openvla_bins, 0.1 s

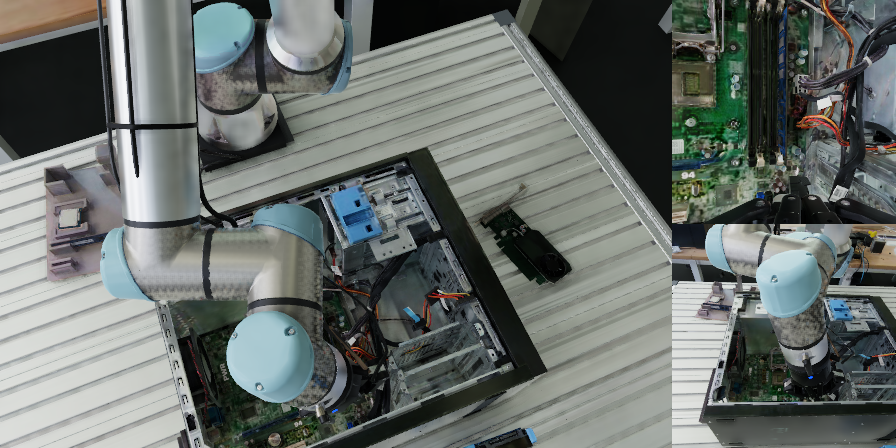R 29 235 791, 30 38 87, 89 -45 -11, 0. Camera 887, 0 -46 -89

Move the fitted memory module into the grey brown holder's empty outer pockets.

121 116 134 127 120 132 49
